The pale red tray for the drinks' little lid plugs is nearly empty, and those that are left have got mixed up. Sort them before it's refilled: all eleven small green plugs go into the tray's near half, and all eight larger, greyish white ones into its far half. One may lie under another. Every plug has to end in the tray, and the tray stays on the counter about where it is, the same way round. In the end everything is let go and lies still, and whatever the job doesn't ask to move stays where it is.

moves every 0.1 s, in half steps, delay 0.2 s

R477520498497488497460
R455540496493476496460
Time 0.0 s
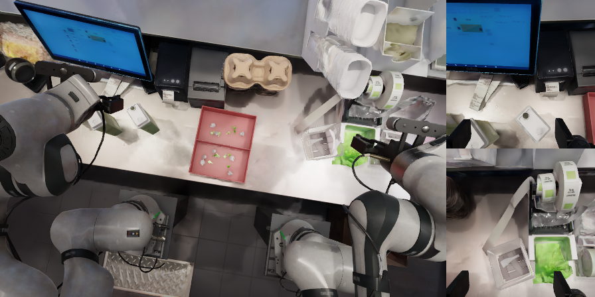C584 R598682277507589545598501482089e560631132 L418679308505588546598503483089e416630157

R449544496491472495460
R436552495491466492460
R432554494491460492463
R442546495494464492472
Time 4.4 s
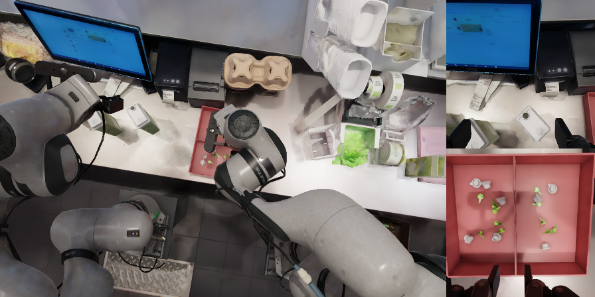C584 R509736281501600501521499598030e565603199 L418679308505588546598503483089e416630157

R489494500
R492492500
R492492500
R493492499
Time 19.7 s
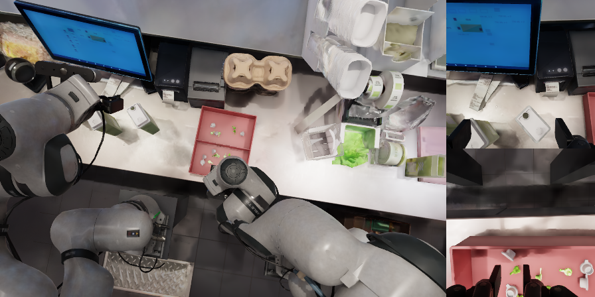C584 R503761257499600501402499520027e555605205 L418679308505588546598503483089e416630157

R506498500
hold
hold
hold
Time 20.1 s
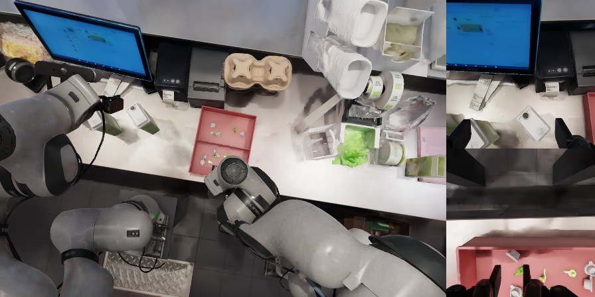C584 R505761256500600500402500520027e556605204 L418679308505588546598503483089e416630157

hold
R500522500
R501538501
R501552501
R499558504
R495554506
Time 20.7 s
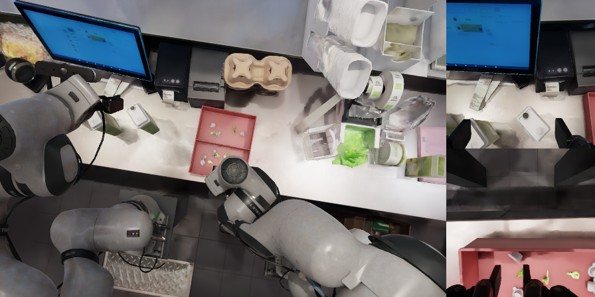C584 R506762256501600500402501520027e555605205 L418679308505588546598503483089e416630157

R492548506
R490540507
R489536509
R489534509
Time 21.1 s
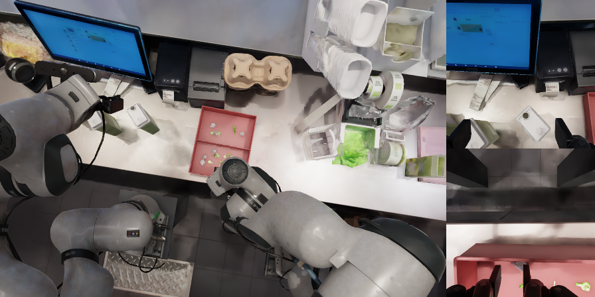C584 R507767255501600499402501519027e552606211 L418679308505588546598503483089e416630157

R486530509
R486530509
R483530509
R483526509
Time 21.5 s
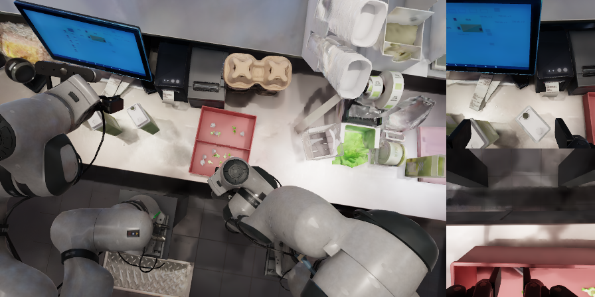C584 R508770255501600499402501519027e551608214 L418679308505588546598503483089e416630157

R483524506
R486522503
R487522502
R487522502
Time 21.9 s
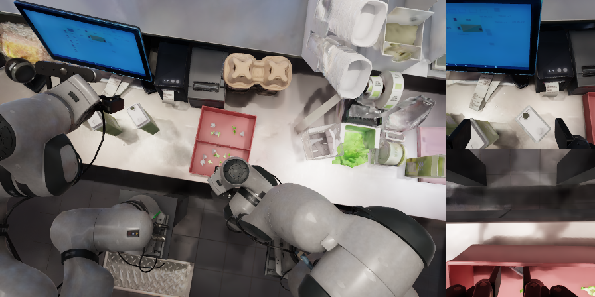C584 R507771256501600500402501519027e550608215 L418679308505588546598503483089e416630157

R487522502
R489520500
R489514500
R490504505
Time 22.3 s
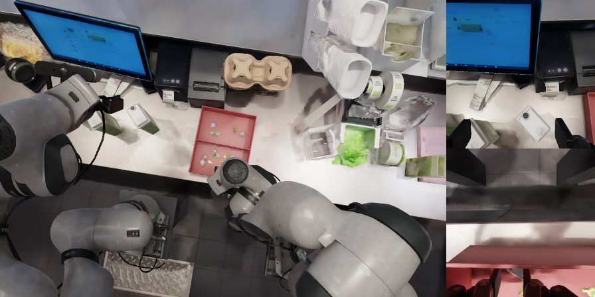C584 R507773256501600500402501520027e549609217 L418679308505588546598503483089e416630157

R493496504
R497492503
R501492501
R503494500
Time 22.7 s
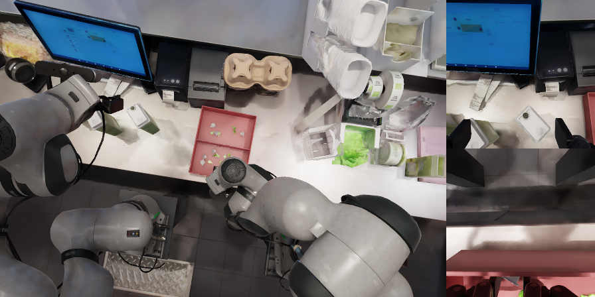C584 R505775256500600500402500520027e547610220 L418679308505588546598503483089e416630157

R503494500
R503494500
R503494500
R504494498
R504496498
R504498496
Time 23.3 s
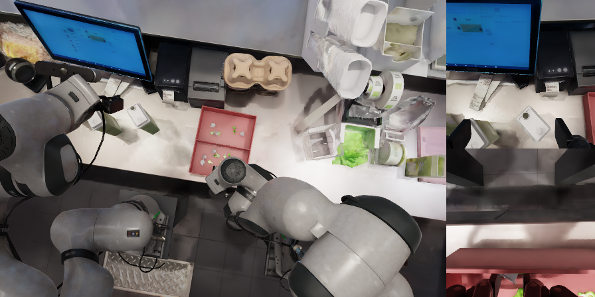C584 R505774257500600500402500520027e547610219 L418679308505588546598503483089e416630157

R505498494
R505500494
R504500496
R501500499499500499473
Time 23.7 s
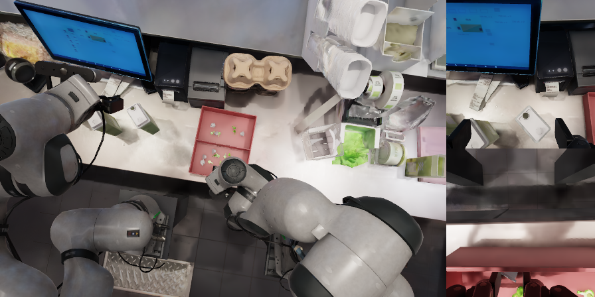C584 R505774256500600500402500520027e548610219 L418679308505588546598503483089e416630157

R500500500500500500473
R500500500500500500476
R500500500500500500484
R500500500500500500484
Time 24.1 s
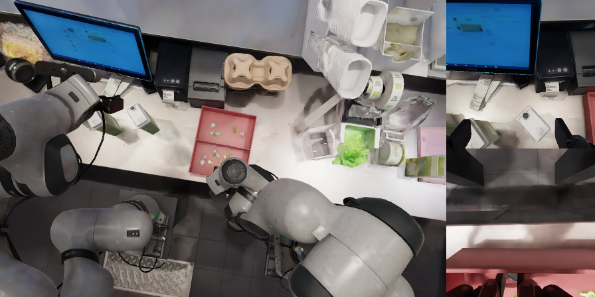C584 R505774256500600500402500520016e548610218 L418679308505588546598503483089e416630157

R500500500500500500484
R500466500
R500430500
R499408524
R501398548
R502416574
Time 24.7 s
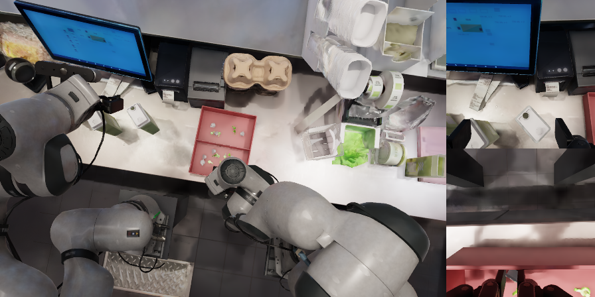C584 R504770256500600500402500521016e550608215 L418679308505588546598503483089e416630157

R497440588
R494468577
R490486581493498502490
R487498587493498502490
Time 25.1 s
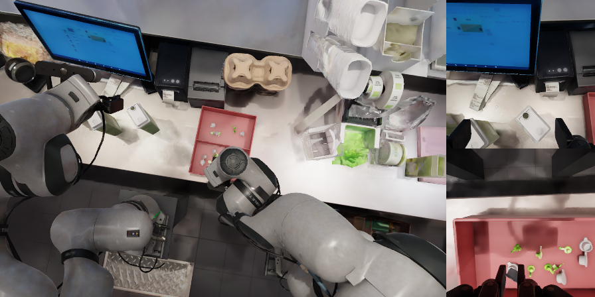C584 R505757265501600503402500521016e556605206 L418679308505588546598503483089e416630157

R485504580492496500490
R483514588492496500490
R483520594493496499490
R483524585494496500490
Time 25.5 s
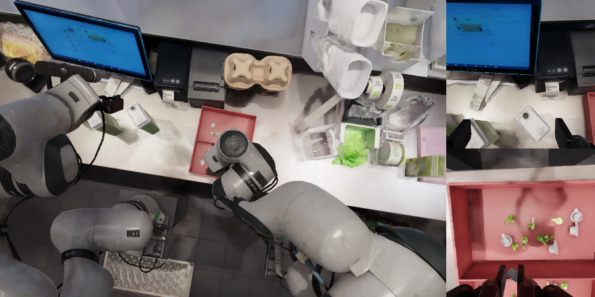C584 R504754276500600503403499522016e556605209 L418679308505588546598503483089e416630157

R486530591494496500490
R484536595493494499490
R486534585493494499490
R487550584493494499490
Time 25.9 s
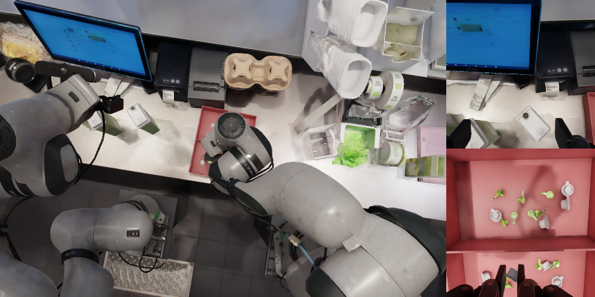C584 R503754287500600503403499523016e554608217 L418679308505588546598503483089e416630157

R487560575494494500490
R488566568494494500490
R489556553494494500490
R490556537496496502490
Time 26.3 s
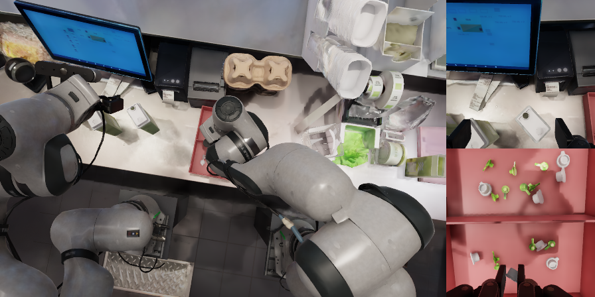C584 R502759298501600502403500523016e551612226 L418679308505588546598503483089e416630157

R491554527
R492554520
R492552517
R492548517
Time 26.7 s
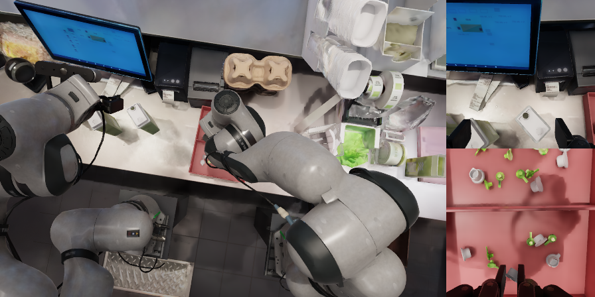C584 R502763301501600500403501522016e549615231 L418679308505588546598503483089e416630157

R492544517
R492542517
R492540517
R492540517
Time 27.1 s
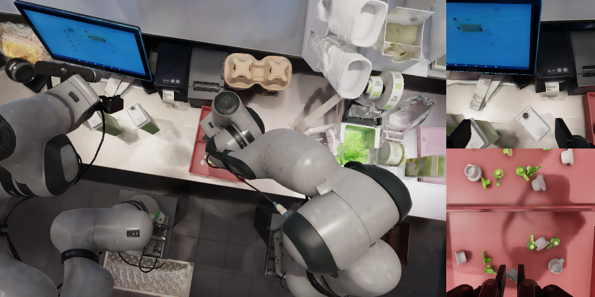C584 R502767301501600500402501522016e548617234 L418679308505588546598503483089e416630157

R492534517
R491530516
R491526516
R492522514
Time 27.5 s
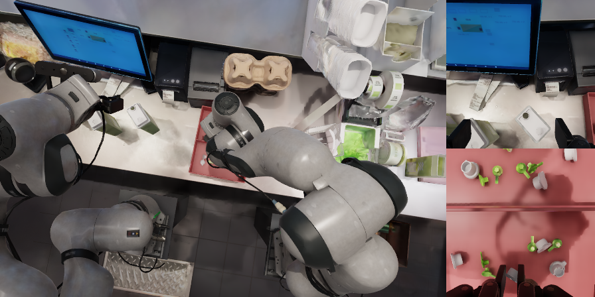C584 R502770301501600500402501521016e547619236 L418679308505588546598503483089e416630157

R492522514
R492522514
R493520513
R496516510
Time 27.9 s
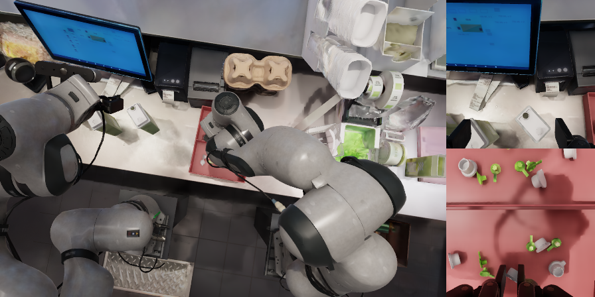C584 R501770302501600500402501521016e547619237 L418679308505588546598503483089e416630157

R497508506
hold
hold
R501494499
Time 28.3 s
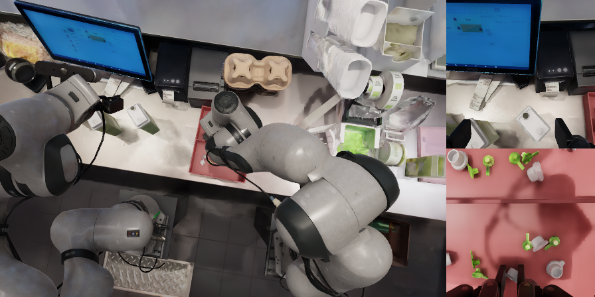C584 R500773303500600500402500522016e546621239 L418679308505588546598503483089e416630157

R503494497
R503496497
R503496497
R503496497
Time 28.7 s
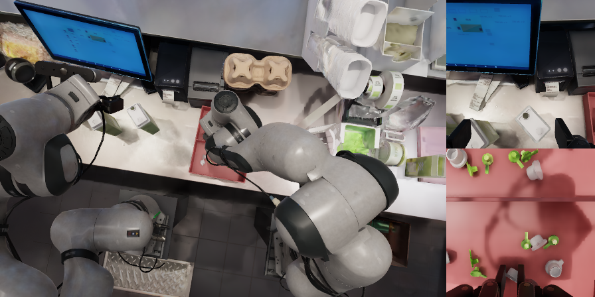C584 R500773304500600500402500521016e546621239 L418679308505588546598503483089e416630157

R503496497
R503496497
R503496497
R501494496500500500514
R503494494500500500508
R503478494499500499508
R503464491
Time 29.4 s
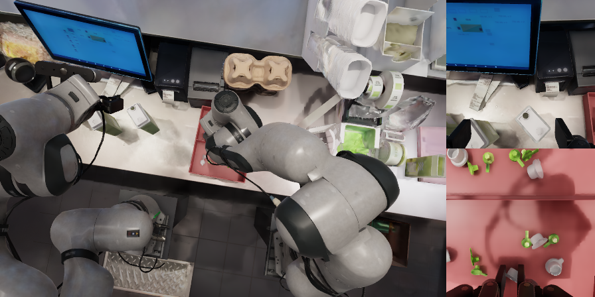C584 R500773304500600500402500521020e546621239 L418679308505588546598503483089e416630157

R519448480
R534438466
R543446461
R540460458
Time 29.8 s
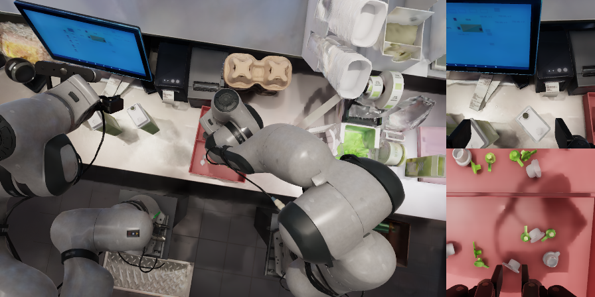C584 R501769305500600501402500520024e548619237 L418679308505588546598503483089e416630157

R531474461
R523484464
R516488468
R515488473
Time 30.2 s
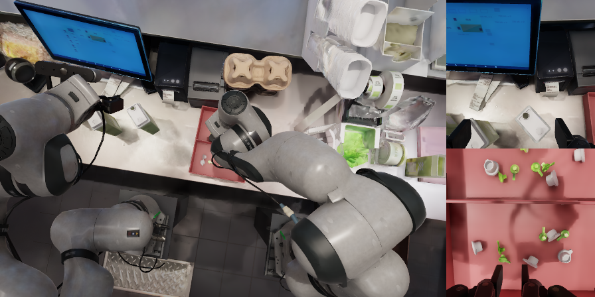C584 R507762301501600502402500520024e552614230 L418679308505588546598503483089e416630157

R513488474
R513488477
R508492480
R502494483
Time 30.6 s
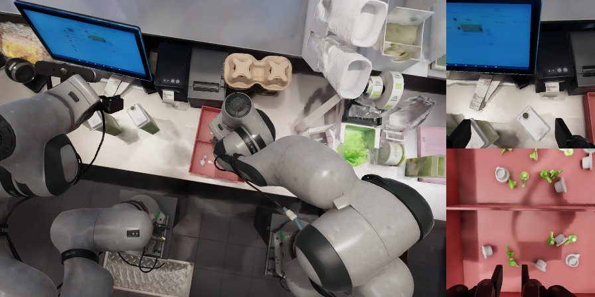C584 R509761299501600501402501520024e553613228 L418679308505588546598503483089e416630157

R500496486
R498496487
R498498487
R498498490
